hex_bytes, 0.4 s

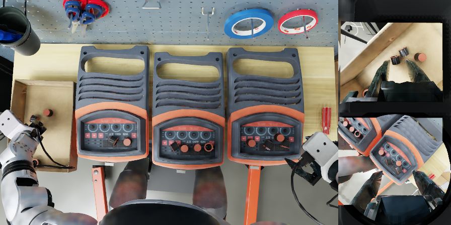R 298 697 -21, -38 85 37, 71 1 70, 69. L -412 827 37, -28 91 31, 71 -2 70, 37. Camera 855, -2 99 10, 100 2 0

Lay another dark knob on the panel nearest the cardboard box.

8008008008008008002407FE80485C8008008008BA
